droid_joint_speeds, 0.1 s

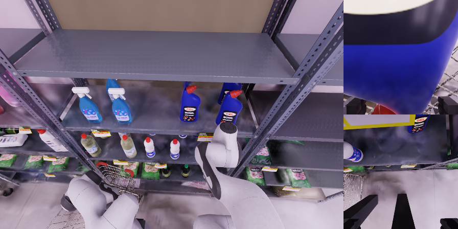R joints -1 -39 1 -158 1 121 46, 334 -227 317, 4 0 -100, -2 -100 0, 78. L joints 58 100 -2 -84 -151 149 55, 225 516 -410, 44 18 -88, -35 94 2, 74. Camera -82 -20 1149, 64 4 -76, 5 -100 0

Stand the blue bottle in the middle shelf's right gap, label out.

[0.00, 0.00, 0.00, 0.00, 0.00, 0.00, 0.00, 0.00, -0.01, 0.01, 0.01, 0.01, 0.00, 0.00, -0.02, 0.05]
